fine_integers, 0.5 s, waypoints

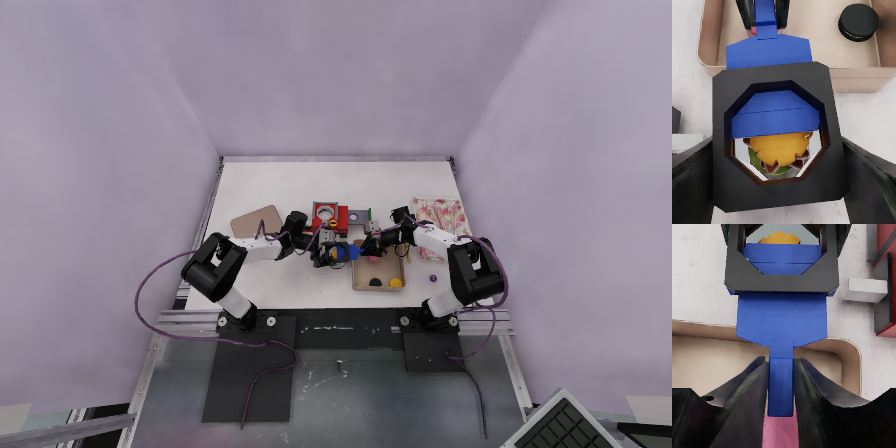R 235 -91 84, -6 89 -45, 100 6 -1, 16. L 228 12 79, -3 -92 -38, -100 3 1, 79. Camera -164 14 945, 51 -1 -86, 0 -100 1
23539,-9111,8398,-14875,-15737,-9054,1585,22753,1226,7937,14693,-15006,9731,7852

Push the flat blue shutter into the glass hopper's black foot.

23670,-6990,8260,-14772,-15842,-9138,0,22840,1314,7825,14771,-14996,9726,6262
